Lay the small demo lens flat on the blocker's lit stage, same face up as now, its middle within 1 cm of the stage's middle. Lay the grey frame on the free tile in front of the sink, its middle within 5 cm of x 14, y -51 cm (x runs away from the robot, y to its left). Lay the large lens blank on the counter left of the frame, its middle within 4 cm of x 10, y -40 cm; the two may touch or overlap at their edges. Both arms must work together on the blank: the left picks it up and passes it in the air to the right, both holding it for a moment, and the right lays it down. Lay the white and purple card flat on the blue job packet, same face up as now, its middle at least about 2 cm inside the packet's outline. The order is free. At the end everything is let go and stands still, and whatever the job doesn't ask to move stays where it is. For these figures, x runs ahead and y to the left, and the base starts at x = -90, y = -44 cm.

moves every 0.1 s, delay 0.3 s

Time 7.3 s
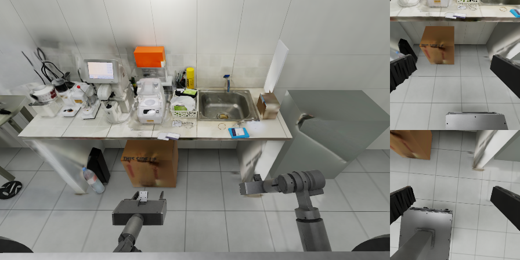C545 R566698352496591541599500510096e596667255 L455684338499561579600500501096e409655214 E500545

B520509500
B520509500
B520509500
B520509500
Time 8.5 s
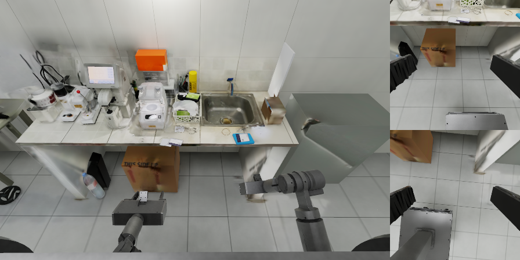C545 R566695352496591541600500509096e594664255 L455682340500561579600500500096e407652217 E500545

B519509500
B520509500
B520509500
B520509500
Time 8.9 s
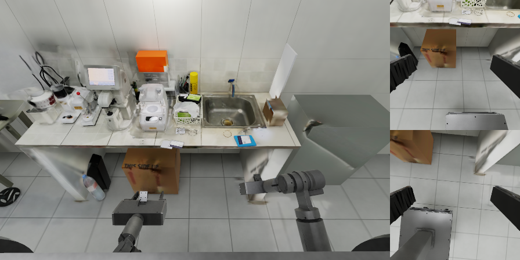C546 R566698353496591541600500509096e594667256 L454685341501561579600500500096e406655218 E500545

B520509500
B520509500
B520509500
B520509500
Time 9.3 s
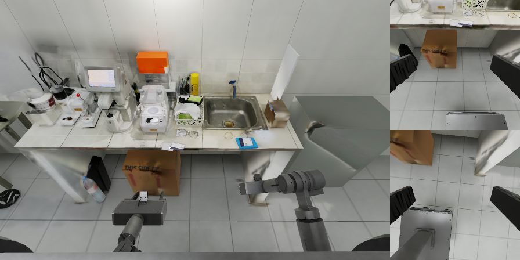C546 R566696348496591541600500509096e595665252 L455683336500561579600500500096e408653212 E500545

B520509500
B520509500
B520509500
B519509500
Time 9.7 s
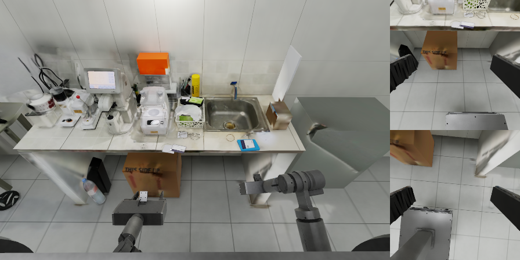C546 R565698350496591541600500509096e594667254 L454685338500561579600500500096e407655215 E500545

B519509500
B519509500
B520509500
B520509500
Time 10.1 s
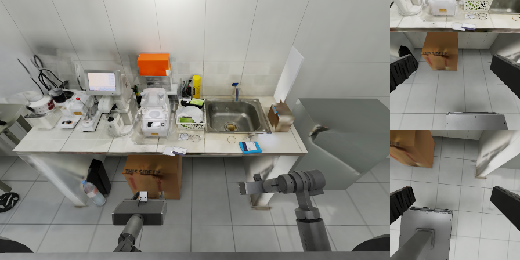C546 R565699350496591541600500508096e593668253 L454685339501561579600500499096e405656216 E500545

B520509500
B520509500
B520509500
B520509500
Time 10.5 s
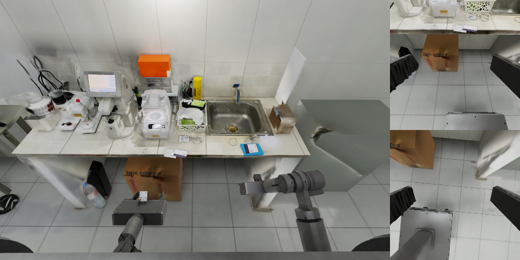C546 R564701346496591541600500509096e592670249 L452688334501561579600500500096e405658211 E500545

B520509500
B520509500
B520509500
B520509500
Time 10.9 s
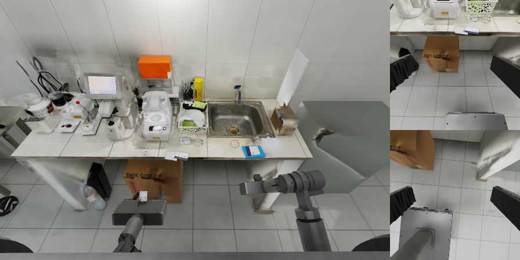C546 R567700352496591541600500508096e594668255 L455686341501561579600500499096e407657218 E500545

B520509500
B520509500
B519509500
B519509500
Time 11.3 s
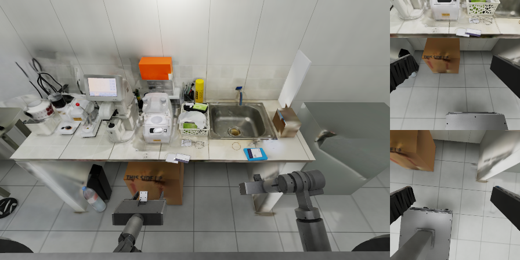C546 R569697346496591541600500509096e597666249 L457684334500561579600500500096e410654211 E500545

B519509500
B520509500
B520509500
B520509500
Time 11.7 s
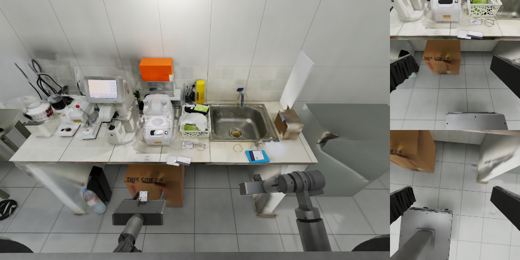C546 R569695353496591541600500509096e597664257 L457682341500561579600500500096e410652217 E500545

B520509500
B520509500
B520509500
B520509500
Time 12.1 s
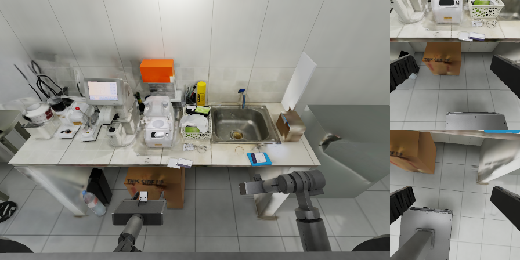C546 R564697351496591541600500509096e593666254 L453684338500561579600500500096e406654215 E500545

B520509500
B520509500
B520509500
B520509500
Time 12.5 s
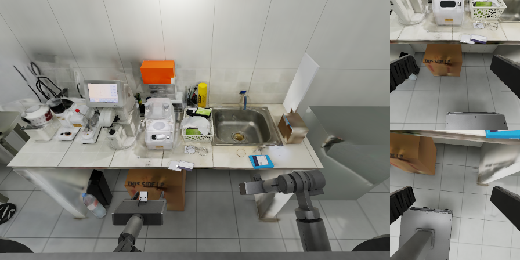C545 R565697353496591541600500510096e594666256 L453684340500561579600500501096e407654216 E500545

B519509500
B519509500
B519509500
B520509500
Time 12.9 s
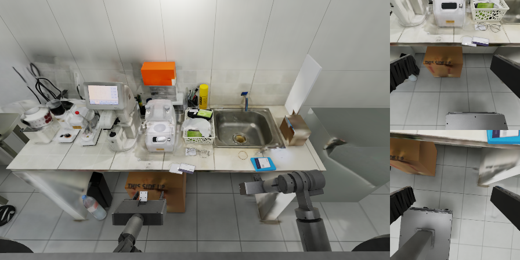C545 R564697351497591541600500508096e591666254 L452684341501561579600500499096e404654218 E500545

B520509500
B520509500
B520509500
B520509500
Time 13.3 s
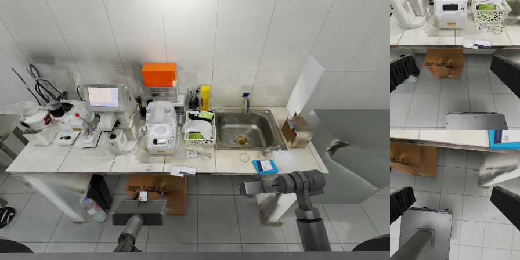C546 R567702352496591541600500510096e596671256 L456688339500561579600500501096e409659216 E500545

B520509500
B520509500
B520509500
B520509500
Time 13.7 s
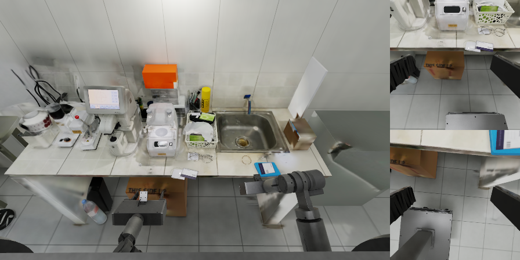C546 R566698351496591541600500509096e594667255 L454684339500561579600500500096e407655216 E500545

B520509500
B520509500
B519509500
B519509500
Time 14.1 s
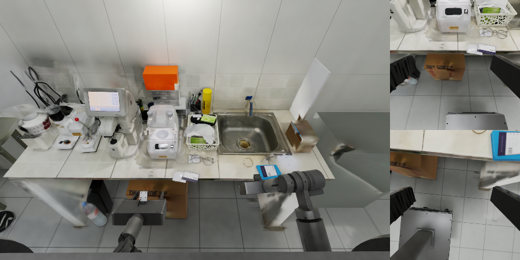C545 R566700350496591541600500508096e594669253 L455687339501561579600500499096e407657215 E500545

B519509500
B520509500
B520509500
B520509500
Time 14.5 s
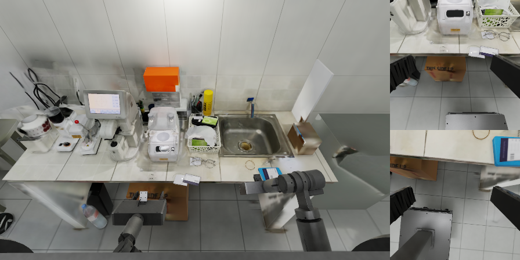C546 R560700352496591541600500509096e589669255 L449686340500561579600500500096e401657217 E500545

B520509500
B520509500
B520509500
B520509500
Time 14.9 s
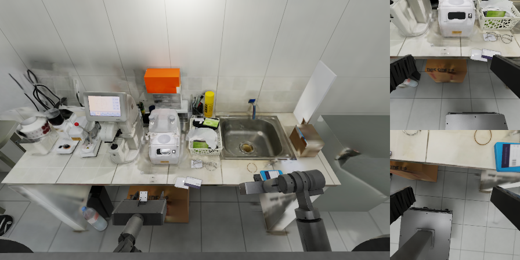C546 R567699352496591541600500509096e595668255 L456685340500561579600500500096e408656217 E500545

B520509500
B520509500
B519509500
B519509500
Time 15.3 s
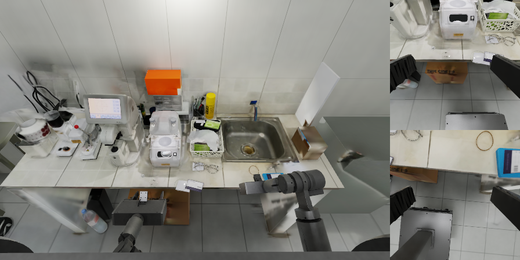C546 R561700351496591541600500509096e590669255 L450687339500561579600500500096e403657216 E500545

B519509500
B520508500
B520508500
B520509500
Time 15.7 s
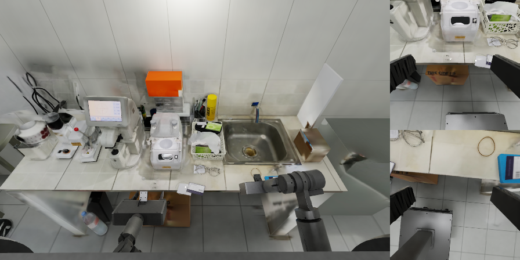C546 R563702350496591541600500508096e591671253 L452688339501561579600500499096e404659216 E500545

B520509500
B520509500
B520509500
B520509500
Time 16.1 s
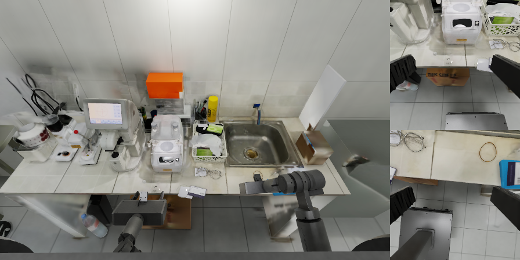C546 R565701346496591541600500509096e593670250 L453687335500561579600500500096e406658211 E500545

B520509500
B520509500
B520509500
B520509500
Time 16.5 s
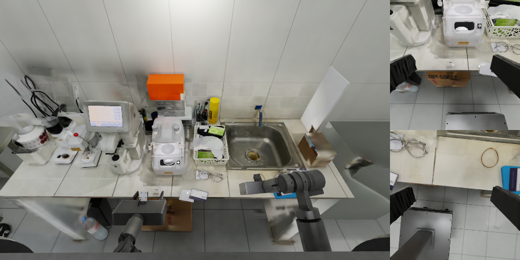C546 R568695347496591541600500510096e597664250 L456682334500561579600500500096e410652211 E500545

B519509500
B519509500
B515507500
B510505500
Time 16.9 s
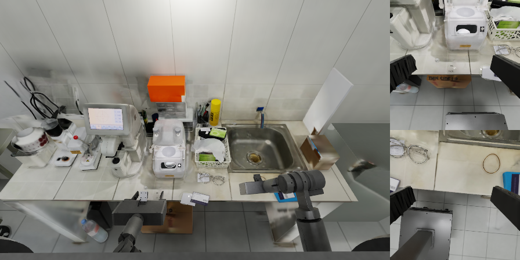C546 R569700354495591541599500511096e599669258 L458686341499561579600500502096e413657216 E500545

B506503500
hold
hold
hold
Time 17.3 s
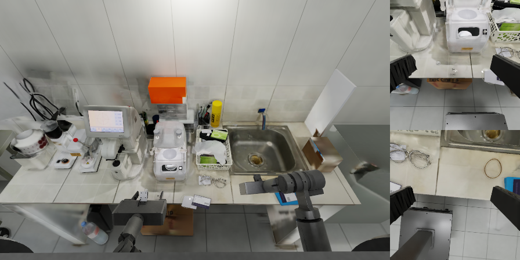C546 R564700347496591541600500509096e592668251 L453686336501561579600500500096e405657212 E500545

hold
L500504501500502504500
L499507502500505508500
L499513503500510514500e477519524
L499519505501514519500e469524533
L499519508502516522500
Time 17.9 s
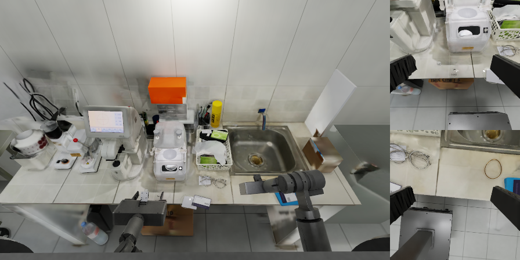C546 R567699350496591541600500509096e596667253 L456686338499561579600504498096e407657216 E500545

L498521506501517523500
L499521506501517523500e478513527
L499521507501516523500e478512529
L499521508501517523500
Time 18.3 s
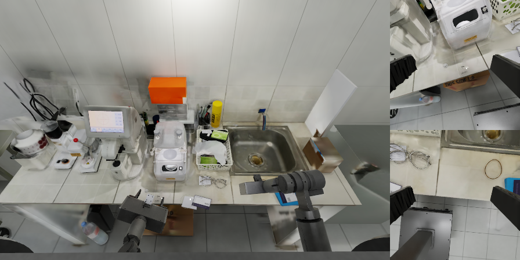C546 R567699350496591541600500509096e596667253 L455694340498560580591534476096e398663226 E500545

L498522506501517523500
L499521506502516523495
L499522507501516523495
L499522507501517522500
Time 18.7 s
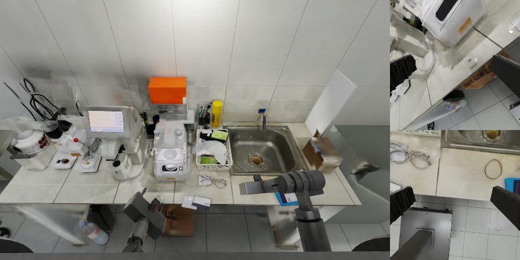C546 R567699350496591541600500509096e596667253 L455704342498559581564563456096e390667236 E500545

L499521506501517522500
L498523506501514520500
L499524508501511516500
L499525509500506509500
